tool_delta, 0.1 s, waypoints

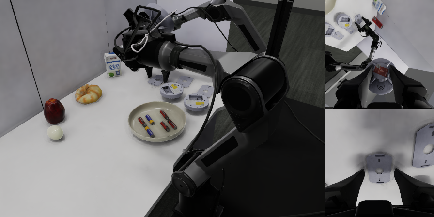R -25 633 1069, -1 100 -1, 83 1 -55, 75. L -33 274 724, 9 17 98, -69 -70 19, 43. Camera 651, 0 60 80, 100 1 0

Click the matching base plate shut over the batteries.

R500500510500501499501 L500500500501499500477
